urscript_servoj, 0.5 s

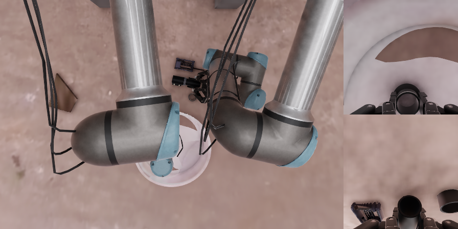R joints -102 7 108 -207 -135 87, -344 -99 28, 13 69 -71, -98 18 -1, 29. L joints 277 -6 82 -166 -90 -2, -598 21 20, 0 1 -100, 17 -99 -1, 35. Camera -247 -4 1282, -18 -1 -98, 1 -100 1
servoj([-1.7852, 0.1141, 1.8885, -3.6067, -2.3571, 1.5151]) # right
rq_move(170) # right
servoj([4.8427, -0.1133, 1.4341, -2.8927, -1.5776, -0.0403]) # left
rq_move(154) # left

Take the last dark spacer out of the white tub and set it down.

servoj([-1.7839, 0.0975, 1.9060, -3.6094, -2.3578, 1.5163]) # right
rq_move(127) # right
servoj([4.8432, -0.1975, 1.5040, -2.8763, -1.5771, -0.0406]) # left
rq_move(255) # left
